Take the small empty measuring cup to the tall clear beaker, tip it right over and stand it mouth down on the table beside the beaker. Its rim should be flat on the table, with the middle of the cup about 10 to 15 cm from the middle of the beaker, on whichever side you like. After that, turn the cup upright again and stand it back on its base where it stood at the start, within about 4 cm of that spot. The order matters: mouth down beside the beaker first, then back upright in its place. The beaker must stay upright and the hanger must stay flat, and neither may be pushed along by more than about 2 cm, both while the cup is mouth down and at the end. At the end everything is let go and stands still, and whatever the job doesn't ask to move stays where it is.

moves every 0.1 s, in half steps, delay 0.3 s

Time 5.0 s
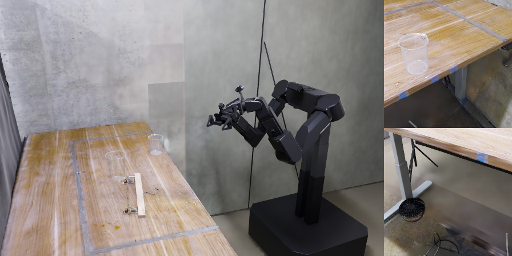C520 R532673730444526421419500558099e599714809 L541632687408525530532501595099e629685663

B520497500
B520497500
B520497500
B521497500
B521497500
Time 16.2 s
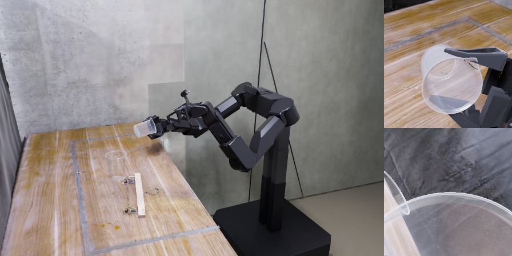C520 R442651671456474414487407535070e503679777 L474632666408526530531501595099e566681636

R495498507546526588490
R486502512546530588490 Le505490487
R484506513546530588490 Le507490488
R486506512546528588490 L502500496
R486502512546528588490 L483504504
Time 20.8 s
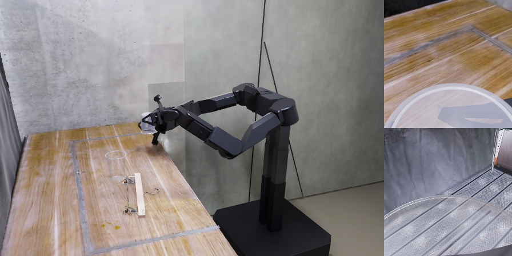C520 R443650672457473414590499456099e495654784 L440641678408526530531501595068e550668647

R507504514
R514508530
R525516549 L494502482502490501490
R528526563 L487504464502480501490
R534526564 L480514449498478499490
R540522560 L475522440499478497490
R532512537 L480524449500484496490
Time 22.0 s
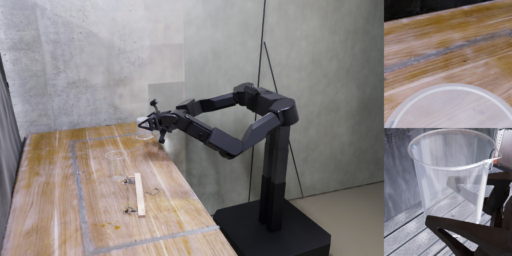C520 R451654689457473414590498456099e497657803 L434646664404525512512499599068e550668648

R504502502 L482550434497482497490
R504502502 L486560445497482497490
L488570452498480495490
R502504501 L490576461500482496490
R501504503 L495564481500490494490
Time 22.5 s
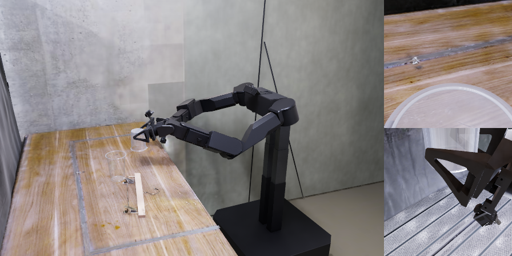C520 R452655691457473414590498456099e497658805 L429656651403524497497499600068e550669648

L499566493499490493490
L499556491498488495490
L498558495500490496490
L498556495498490495490
L500548494498492495490
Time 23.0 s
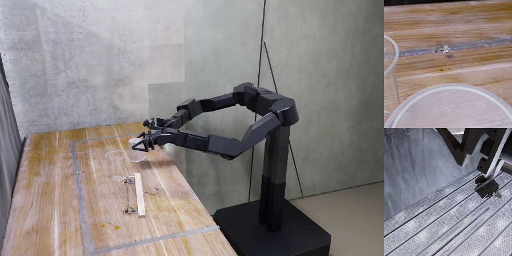C520 R452656691457474414590499456099e497658805 L428666645404524486485499599068e550671650

L502540496500494496490
L502538496500492496490
L502538496498490495490
L502538501498492495490
L503538499500492496490
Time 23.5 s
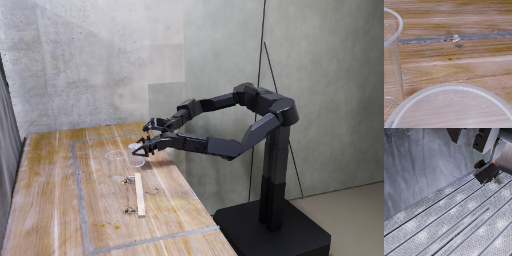C520 R452656691457473414590499456099e497658806 L427671644405524480479499598068e549673652

L503536497500492496490
L503530499498496495490
L503524499
L502520496
L502520494
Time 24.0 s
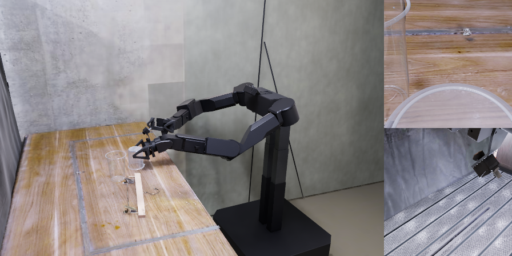C520 R452656691457474414590499456099e497658806 L427676644407525474473499596068e548674655

L503518497
L503514499
L503508499
hold
hold
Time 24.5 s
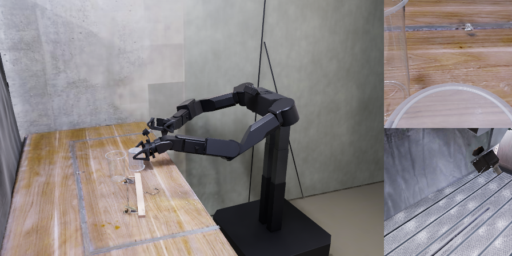C520 R452656691457473414590499456099e497658806 L427678644407526473472500596068e548675655

hold
L501502498
L501506498
L501506498500500500533
L501504498500500500533
L501502498500500500529
L501502498500500500509
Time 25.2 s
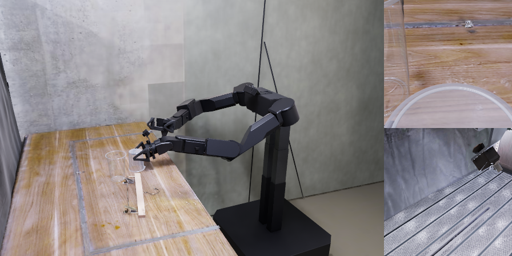C520 R452656691457473414590499456099e497658806 L428678644407526473472500596070e549675655

L501504498
L501504498
hold
L513496499
L528490501
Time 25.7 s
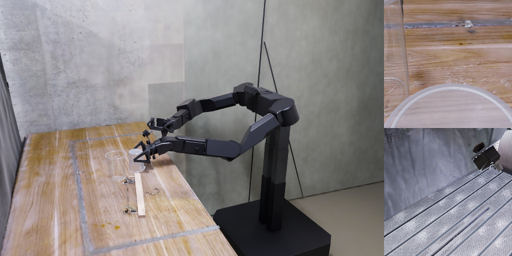C520 R452656691457473414590499456099e497658806 L427678644407525473472500596099e549676655

L538476507
L540464503
L534456507498500506500
L523460507498502506500
L525456513500502506500
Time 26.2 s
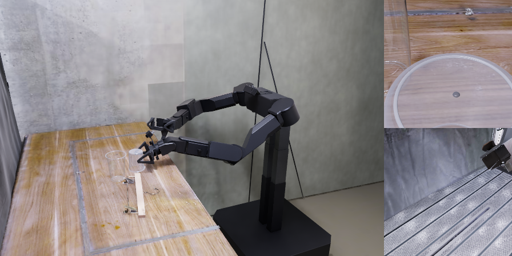C520 R452656691457473414590499456099e497658806 L433680645408528473472500596099e552680654

L534452512
L524460510
L508470506498502506500
L503486499
L502488496
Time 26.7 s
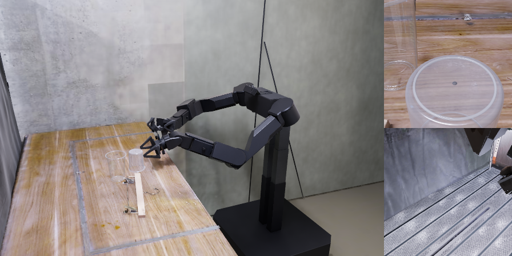C520 R452656691457473414590499456099e497658806 L439673647408527473472499596099e556684651

L502490496
L502488496
L502490496
L501492498
L501492498
L500492500
L500494500
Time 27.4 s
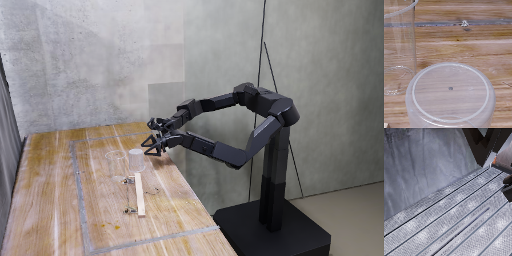C520 R452656691457473414590499456099e497658806 L440671648407526474472500596099e556685651

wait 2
L494514500
L489532500
L471538497
L461542495
L458532498504500495500
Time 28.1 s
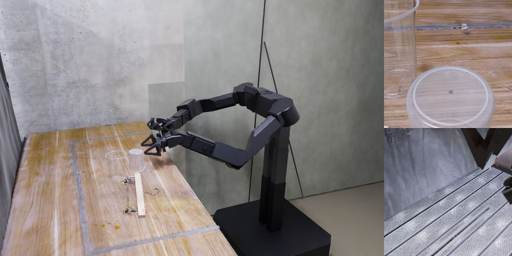C520 R452656691457473414590499456099e497658806 L440671647407524473472500596099e556684651

L461506501
L471498503
L477506503
L478508506
L478504506
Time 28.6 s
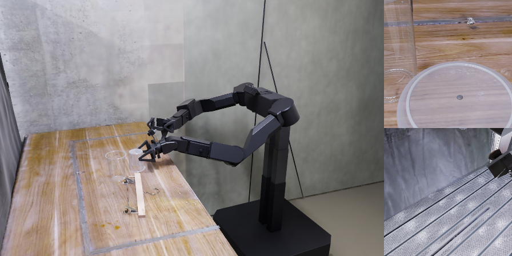C520 R452656691457473414590499456099e497658806 L432678644407525472472502596099e553681653

L478498506
L480498507
L481500505
L486498507
L490496509
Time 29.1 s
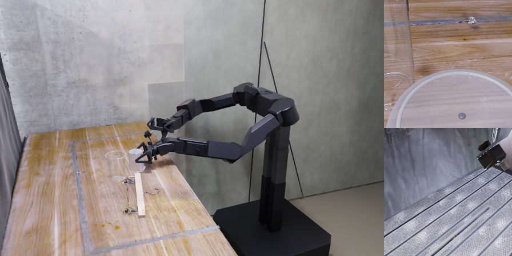C520 R452656691457473414590499456099e497658806 L429679643407525472472503596099e550677654

L492494510
L493492512
L493490512
L493490512
L494492510
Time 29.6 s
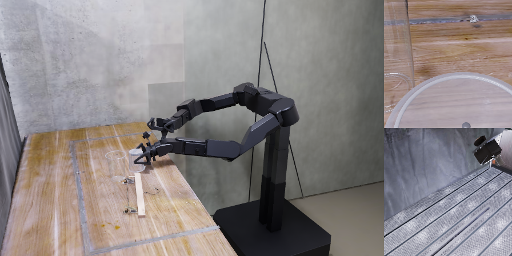C520 R452656691457473414590499456099e497658806 L428681643408526472472503596099e549675655

L497496503
hold
hold
hold
hold
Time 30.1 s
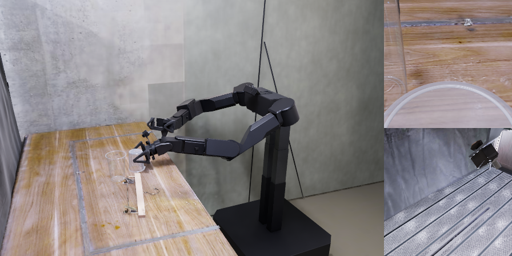C520 R452656691457473414590499456099e497658806 L427679644407526473472500596099e548675655

L500498500500500500460
L500498500500500500460
L499500502500500500460
L500498500500500500460
L500498500500500500460
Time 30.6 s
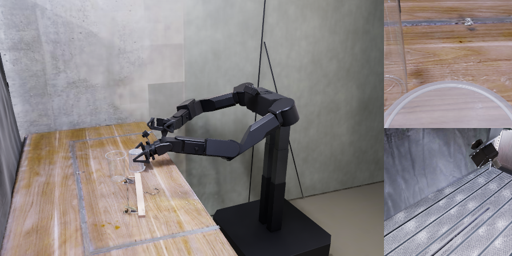C520 R452656691457473414590499456099e497658806 L427679644407526473472500596068e548675655

L500498500500500500460
L501482503500508500490
L500466504500516500490
L506440502497516501490
L512418492497514503490
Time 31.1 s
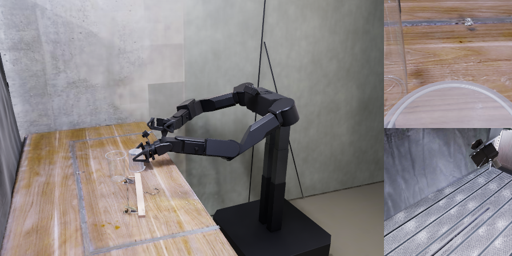C520 R452656691457473414590499456099e497658806 L427679645407526474473500596068e548674655

L514408508498514506490
L515410521498514506490
L514426523498512506490
L518434525498510506490
L524438531498512504490
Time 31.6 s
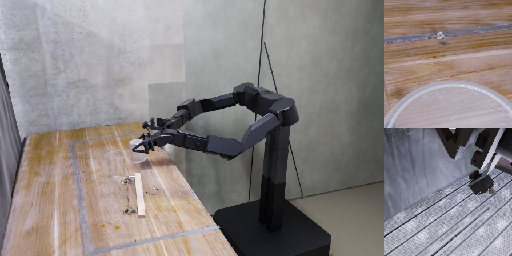C520 R452656691457473414590499456099e497658806 L428667650405528489488499599068e549671651

L523442533498512504490
L525444539498512506490
L526448543498514504490
L521458533498512504490
L522466531497512503490
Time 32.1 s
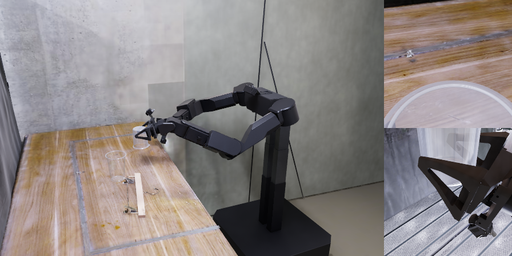C520 R452656691457473414590499456099e497658806 L432654660404527499499499600068e549670650

L523466538499514502490
L525464539498516504490
L522470535498518504490
R493494486 L520476525498518504490
R486490470 L515480515498516504490
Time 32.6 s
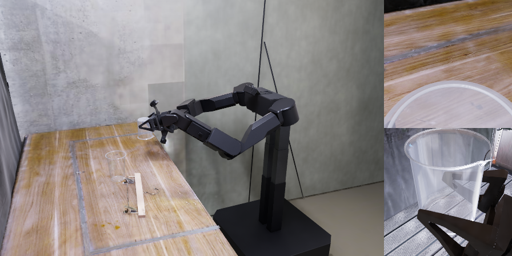C520 R452656691457473414590499456099e497658805 L436646671405527512512499599068e549670650

R476482449 L513484505497516501490
R468474437 L511486500497514501490
R471472455 L505490489497506501490
R470480468 L501502483
R471486471 L501506483
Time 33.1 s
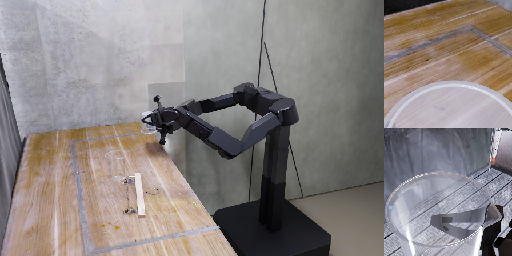C520 R450655684458473413590498457099e496658800 L440641681408525531532500595068e549669649

R473486467 L502504486
R483482467 L502504486
R484486476 L502504486
R483490482 L501502487
R485488483 L500502494
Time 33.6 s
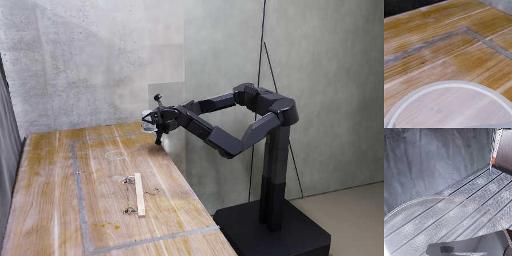C520 R446652677458473413590499457099e495656791 L440641680408526531532500595068e550668648

R489486480
R489486478
R487488479
R489490485
R490490492
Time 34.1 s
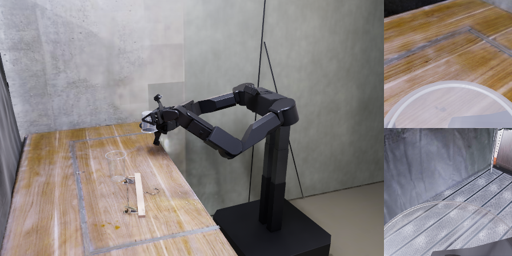C520 R444651674457473414590499456099e495655787 L440641679408526530531501595068e550668648

R494490493
R494490493
R496490494
R498492495
R499498497
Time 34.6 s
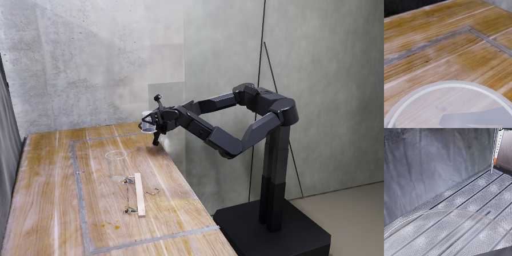C520 R443651673457473414590499456099e495654785 L441641678408526530531501595068e550668648

hold
hold
hold
R500498500500500500460
R500498500500500500460
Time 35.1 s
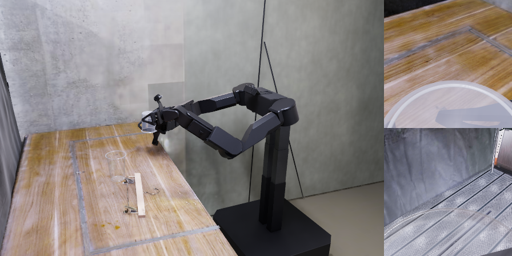C520 R443650672457473414590499456099e495653784 L441641678408526530531501595068e550668648

R500498500500500500460
R500498500500500500460
R500498500500500500460
R500498500500500500460
L500500500500500500533
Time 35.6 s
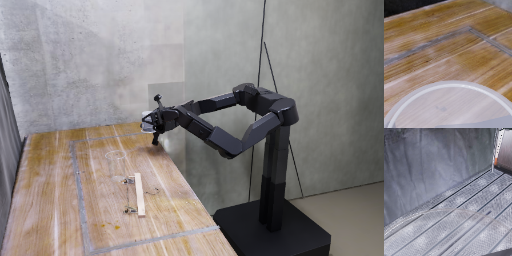C520 R443650672457473414590499456070e495653784 L440641678408526530531501595068e550668648

L500500500500500500533
L500498500500500500529
L500498500500500500509
hold
hold
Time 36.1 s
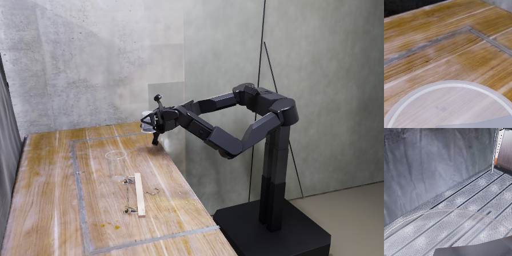C520 R443650672457473414590499456070e495653784 L440641678408526530531501595094e550668647

hold
L522494494
L545488486
L564476481
L571478484
L572478489
L573476487
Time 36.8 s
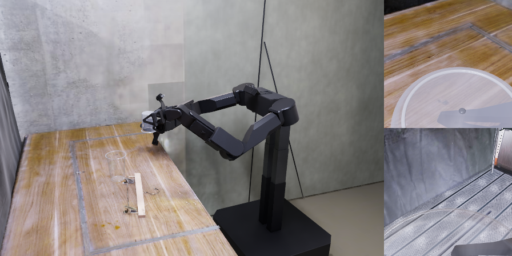C520 R443650672457473414590499456070e495653784 L445640676408527530531500595099e552670645

L573476487
L573478485
L552486494
R500498500481488462490 L551486493
R500498500463476422490 L557488493
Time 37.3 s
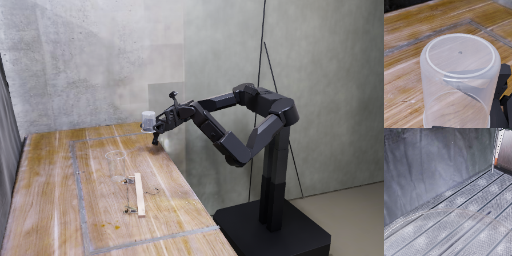C520 R443650672457473414590499456070e495654784 L462635670408527530531500595099e560675639

R494498504454476412490 L542490492
R493516506455476410490 L520496499
R493518506456476408490 L504504510
R494510504455476410490 L502506510
R496502505454478412490 L502506510
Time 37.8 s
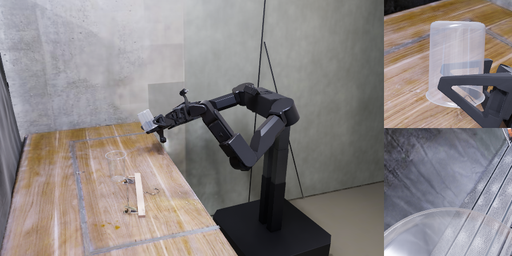C520 R443649671458474413575435484070e496661783 L473631666408526529530501595099e566678634

R501502503455476410490 L502506510
R505502504454474412490 L501506509
R510494502452474413490 L500502506
R508492501452474413490
R508492501452474413490
